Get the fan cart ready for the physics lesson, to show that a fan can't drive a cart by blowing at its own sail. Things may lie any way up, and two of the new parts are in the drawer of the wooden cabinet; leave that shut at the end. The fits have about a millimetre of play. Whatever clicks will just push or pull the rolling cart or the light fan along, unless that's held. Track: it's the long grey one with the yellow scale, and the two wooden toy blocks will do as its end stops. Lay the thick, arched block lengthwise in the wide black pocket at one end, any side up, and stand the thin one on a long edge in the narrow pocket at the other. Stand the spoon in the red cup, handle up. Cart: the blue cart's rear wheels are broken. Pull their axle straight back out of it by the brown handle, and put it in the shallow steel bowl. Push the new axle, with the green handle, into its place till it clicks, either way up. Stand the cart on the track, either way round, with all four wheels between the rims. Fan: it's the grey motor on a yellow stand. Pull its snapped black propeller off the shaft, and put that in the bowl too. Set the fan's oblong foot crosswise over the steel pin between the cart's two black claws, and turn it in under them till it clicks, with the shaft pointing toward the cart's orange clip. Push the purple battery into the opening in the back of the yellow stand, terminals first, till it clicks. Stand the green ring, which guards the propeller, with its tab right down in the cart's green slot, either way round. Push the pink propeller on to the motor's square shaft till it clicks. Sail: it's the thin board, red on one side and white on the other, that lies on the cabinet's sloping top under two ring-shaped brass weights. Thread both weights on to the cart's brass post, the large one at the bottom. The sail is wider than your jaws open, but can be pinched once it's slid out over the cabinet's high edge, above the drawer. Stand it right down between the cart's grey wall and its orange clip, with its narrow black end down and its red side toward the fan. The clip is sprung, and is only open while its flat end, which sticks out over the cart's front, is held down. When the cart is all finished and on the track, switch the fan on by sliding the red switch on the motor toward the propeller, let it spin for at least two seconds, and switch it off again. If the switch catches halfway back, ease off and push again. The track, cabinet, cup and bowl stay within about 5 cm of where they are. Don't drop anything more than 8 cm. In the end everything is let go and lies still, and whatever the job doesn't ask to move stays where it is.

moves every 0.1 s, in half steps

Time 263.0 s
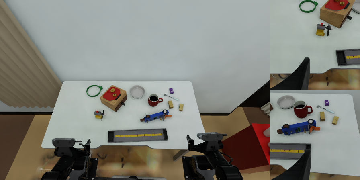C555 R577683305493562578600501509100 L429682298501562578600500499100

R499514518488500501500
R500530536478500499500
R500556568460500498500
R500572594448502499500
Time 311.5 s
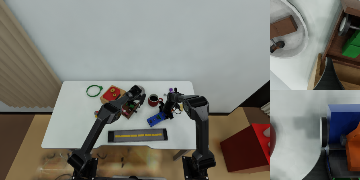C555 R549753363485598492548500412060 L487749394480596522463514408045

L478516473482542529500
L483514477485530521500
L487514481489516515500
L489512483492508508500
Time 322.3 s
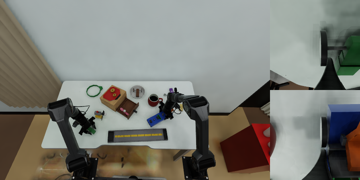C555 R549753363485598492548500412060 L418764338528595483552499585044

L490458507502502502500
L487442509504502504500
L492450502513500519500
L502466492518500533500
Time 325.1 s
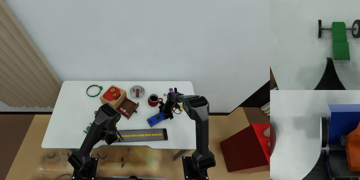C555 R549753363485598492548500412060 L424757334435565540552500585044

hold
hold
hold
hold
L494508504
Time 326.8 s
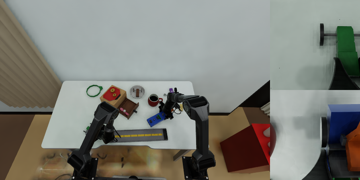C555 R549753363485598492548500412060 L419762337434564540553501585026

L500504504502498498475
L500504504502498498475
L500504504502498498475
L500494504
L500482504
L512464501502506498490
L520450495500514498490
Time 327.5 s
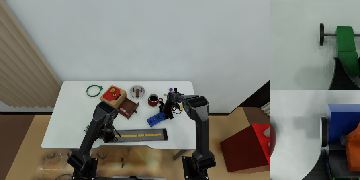C555 R549753363485598492548500412060 L420759338435564542554499584026

L553452481496538500490
L585462473492560500490
L608470471492576500490
L619472473494582500490
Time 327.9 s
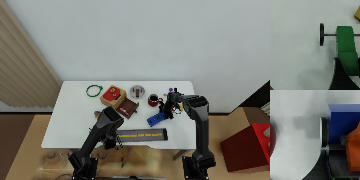C555 R549753363485598492548500412060 L433753334452565558578503562026

L621472473496582498490
L621472473496584498490
L621474475496584498490
L623476477494584500490
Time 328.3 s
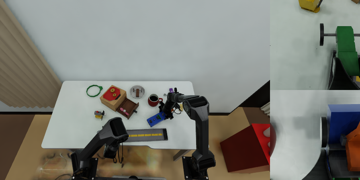C555 R549753363485598492548500412060 L454749330484567572598503520026

L623482485494586500490
L622488491494586502490
L620496503494588502490
L621500513494588502490
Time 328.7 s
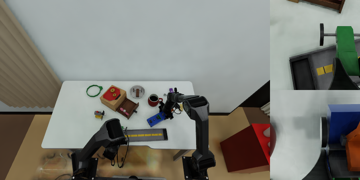C555 R549753363485598492548500412060 L473748329517571569596504473026

L622506531496588500490
L627510538496590498490
L625516543496590498490
L621518543494590500490
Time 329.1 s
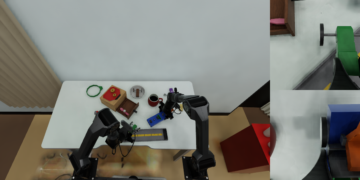C555 R549753363485598492548500412060 L493751335547572551573501432026

L611516541496576502490
L600516538496564504490
L561512522498538504490
L527506508498518504490
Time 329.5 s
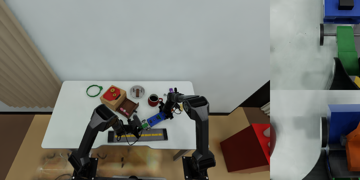C555 R549753363485598492548500412060 L508753341560573532548499412026

L504504502498506502490
hold
L500500504
L500498506
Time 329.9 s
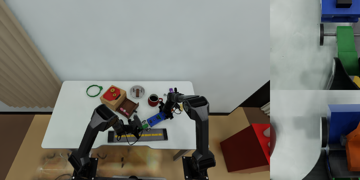C555 R549753363485598492548500412060 L508754340560574531547499412026

L500498506
L500498506
L500498506
L500498506
L500498506
L502498504
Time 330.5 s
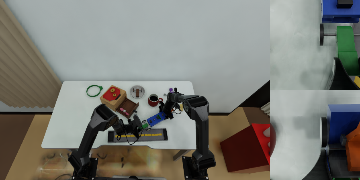C555 R549753363485598492548500412060 L508754341560574531546499411026

hold
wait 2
L504496506502498500490
L508492508
L508492508504498500490
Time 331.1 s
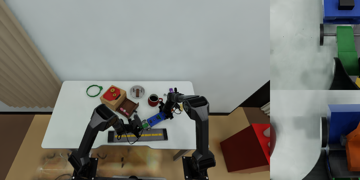C555 R549753363485598492548500412060 L508754342560574531547499412026

L506494506
L506494504
L506494502
L506494500
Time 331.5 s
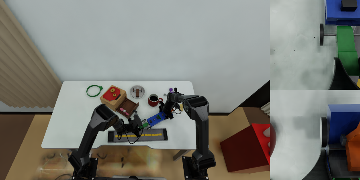C555 R549753363485598492548500412060 L508754342560574532548499412026

L506494500
L506494500
L506494500
L506494500
L504494500
L502496502
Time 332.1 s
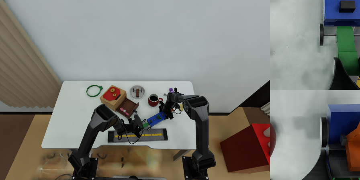C555 R549753363485598492548500412060 L509754342560574532547500412026

L502496502
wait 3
L502496500
L502496500
hold
hold
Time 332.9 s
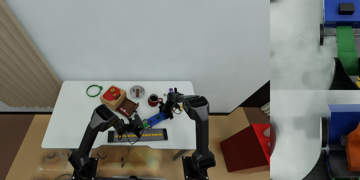C555 R549753363485598492548500412060 L509753342560573532547500412026

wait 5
L504500502
L508500504
L512500505502500500490
L512500507
L515500509
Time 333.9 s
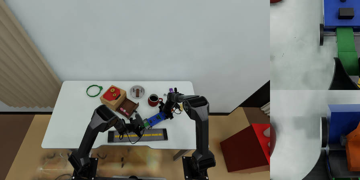C555 R549753363485598492548500412060 L511752343560573533547501412026

R500500498 L517498511
R498500496 L521496511502498496490
R498500496 L523496511
R498500496498498500490 L525494513502500494490
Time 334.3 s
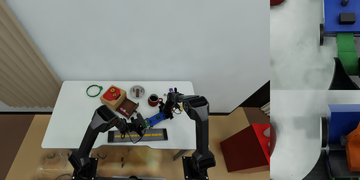C555 R549753363485598492548500412060 L513753344559573533547502412026

R498500494 L525492515
R498500494 L527490514502500494490
R496500492 L529490514502500494490
R496500492 L531488514504500492490
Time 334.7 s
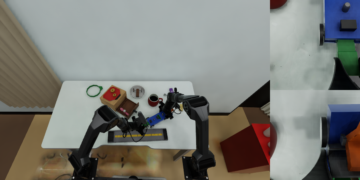C555 R549753363485598492547500412060 L515752346559574533548502412026

R495500490 L531488514504500492490
R495502490 L531486516504502492490
R493502488496498502490 L533486516504502492490
R489502483494498502490 L535476518505502490490
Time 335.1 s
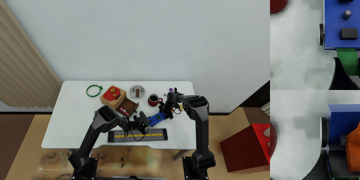C555 R549753363484598492547500412060 L518752347559573533548502412026

R485502477492498502490 L539468520507502486490
R480502473490498503490 L541462520509502483490
R476504467488496503490 L549452523513502479490
R472504464488496503490 L556444527515502477490
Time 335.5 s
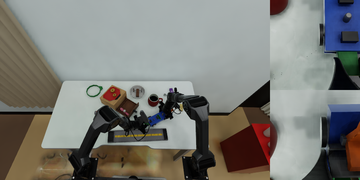C555 R549753363484598492547500412060 L518752347559574533548501412026

R467504458486496505490 L564436530516504473490
R467504458486496505490 L564436530516504473490
R467504458486496503490 L562436530516504473490
R476502467488496503490 L547450521513502479490
R482502475492498502490 L535464514509502483490
R489502483494498500490 L523474509505502488490
R495500488496498500490 L514484503504500492490
R495500490 L512486503504500492490
R500500494498498500490 L506492500502500494490
R504500498 L500498496500500496490
R506500500500498498490 L496502494498500498490
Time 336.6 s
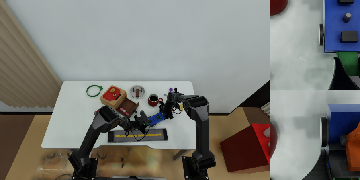C555 R549753363484598492547500412060 L519752347559574533548502412026

R508500502 L494506492
R510500505502500498490 L489510491498500502490
R506500502 L494506494498500500490
R502500498500498500490 L500502498500500498490
R500500498 L504500500
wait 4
L502500500500500498514
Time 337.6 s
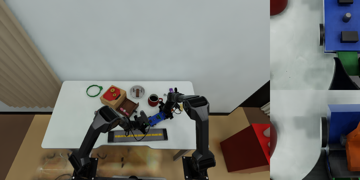C555 R549753363484598492547500412060 L519752347559573533548502412026

L502500500500500498512
L502500500500500498511
hold
hold
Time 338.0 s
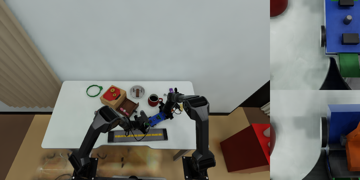C555 R549753362484598492548500412060 L519752347560573534548501412038

hold
hold
L492496494
L486490493
L469474486
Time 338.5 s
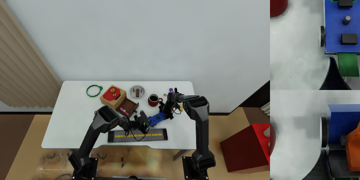C555 R549753362484598492548500412060 L519751347560572533548501412038

L453462481498498502500
R494500496500492500490 L425458486494488506500
R487500491500482500490 L403460494490480509500
R471500480500454498490 L378466501489474517500
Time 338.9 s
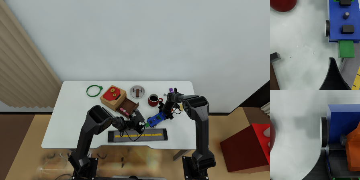C555 R549753362484598491550501414060 L511744345559573535551500414038

R456500467498432498490 L360472506489470521500
R445498459498418498490 L352476509491468525500
R443498457498412498490 L350478507490466527500
R445500457498412496490 L348478507490464529500
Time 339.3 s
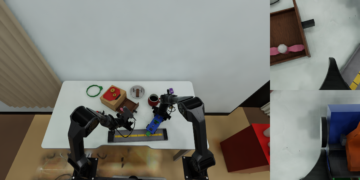C555 R540752356490598486584501446060 L487737348542581541567504426038

R447502457498410496490 L348476505488464529500
R447502457496412496490 L348478503484462527500
R447504457496412496490 L350478499481458523500
R449502455496412496490 L350478497479456521500
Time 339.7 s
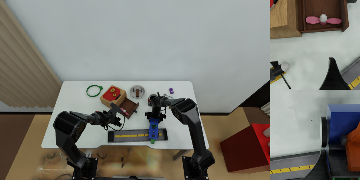C555 R531752350498599483600501493060 L464731351522587544580509441038

R449502457498410496490 L349478495479454517500
R449502457498410494490 L355478493477452513500
R449502457498412494490 L364476496477452509500
R451502457498412494490 L386476499478458505500
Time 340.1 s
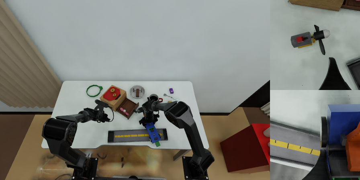C555 R523752344506599484593500537060 L443728351506592539592510461038

R451502459498412494490 L404478498478464503500
R451504459498412494490 L434486494480474501500
R451502459498412494490 L455490491480482499500
R452502461498412494490 L475496489486490499500
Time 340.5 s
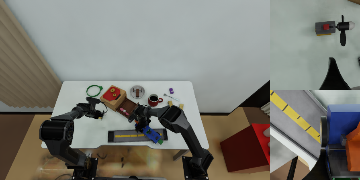C555 R512752337514598489559500581060 L430724353499595530597509477038

R454504461498412494490 L487502489490496499500
R454510463500412494490 L493506488492498498500
R456516465500412494490 L495506490494498498500
R464518472500428494490 L495506490494498498500
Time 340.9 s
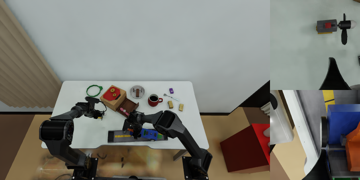C555 R505754332518598496520501598060 L430724352499596529597508478038

R471518482500444496490 L495506490494498500500
R484512493502468498490 L495504490494498500500
R492506498502484498490 L495506490494498500500
R498502502502494498490 L497506490494498500500
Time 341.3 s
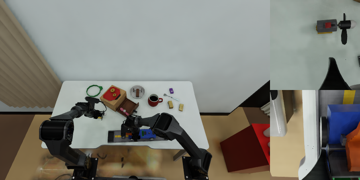C555 R502756329520598500497501600060 L429724352499596529597508478038

L497506490
L495506490
L495504490
L495504490
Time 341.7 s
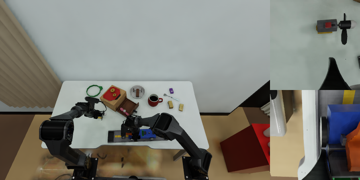C555 R502756329520598500496501600060 L429724352499596529597507479038

L495506490
L496504492
L496504492
L496506492
L495506490
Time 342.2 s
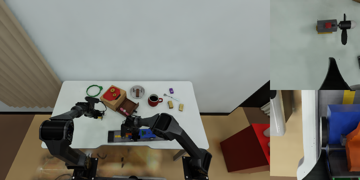C555 R502756330520598501495500600060 L429724352499596529597507479038

L495506490
L495506490
L495506490
L495506490
L496504492
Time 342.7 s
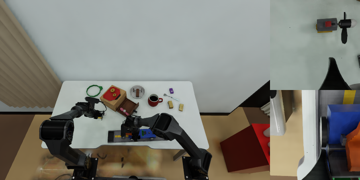C555 R502756329521598501495500600060 L429724352499596527597507479038

L498502494
L498502496
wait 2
R500508502
R500516502
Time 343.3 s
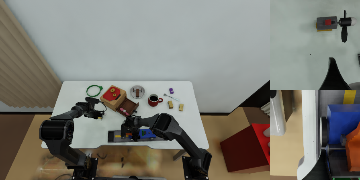C555 R502756329521598500495501600060 L429724351499596527597507478038

R500514502
R500516504
R496516504
R496514506
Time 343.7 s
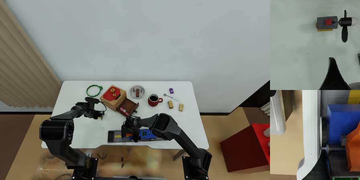C555 R503759329522598500495501600060 L429724351499596526597507479038

R496516506
R494516506
R494516506
R496510506
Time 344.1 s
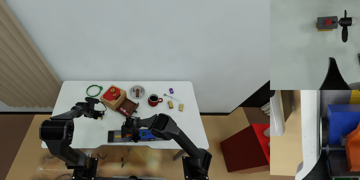C555 R502761329522598500494501600060 L429724351499596526597507479038

R498508504
R500506502
R500506502
R502506502
R500506502
R502506502
R502504502
R496504508502502502514 L507500522500502496500
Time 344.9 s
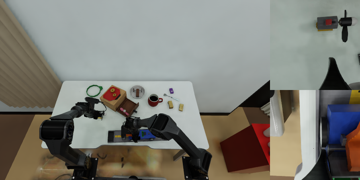C555 R502761330521598501494501600060 L429725351499597526597507479038

R493502514504502506513 L517502545500504494500
R493500514504502506513 L531502588501506490518
R494502508 L543502620503506484518
R492494506 L550502635503508482509
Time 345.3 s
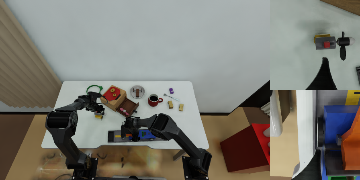C555 R501761331521598502493499600074 L432726365504597525597502476055

R492484504 L556502637501508480500
R490464505 L558502637501508480500
R490450501 L560502635501510480500
R492456498 L560502631501510482500
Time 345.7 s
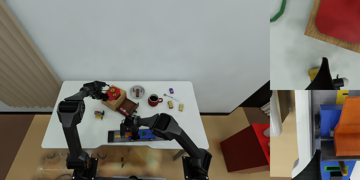C555 R500756332520598503493498600074 L439728386513596525596494473056

R492466496 L560500629501510482500
R494484496 L555498611501508484500
R494494496 L550498593501508484500
R494500496 L540496564499506488500
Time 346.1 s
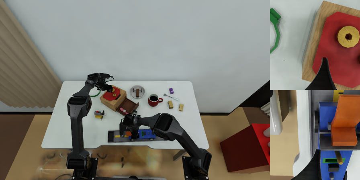C555 R500751332521598504493498600074 L445730406522595524594486469056

R494502496 L533492542499504490500
R494502496 L525490521502502494500
R494502496 L523488511
R494502496 L520488507
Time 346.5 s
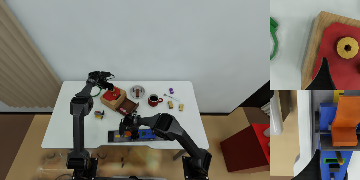C555 R500751332520598503494498600074 L447731410524594523593484467056

R496502498 L518488507
L518488507
L516488507
L516488507
L516488507
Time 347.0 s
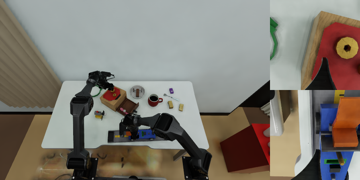C555 R499751331520598503494498600074 L447731410524594523593484467056

L516488507
L516488507
L514488505
L510492505
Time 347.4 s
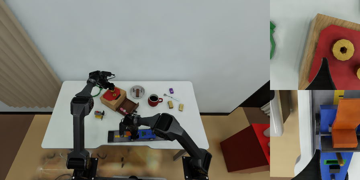C555 R499751331519598503494498600074 L449730410526594523593483467056

L504494504
L502494504
L502496502
L502494502
L502496502
L502496502
L502496502
L502496502
L502496502
L502496502
L500496502
L500496502
L500496502
R518492507500508502500 L502510506502514498500
R539486514502516502500 L504524508506530498500
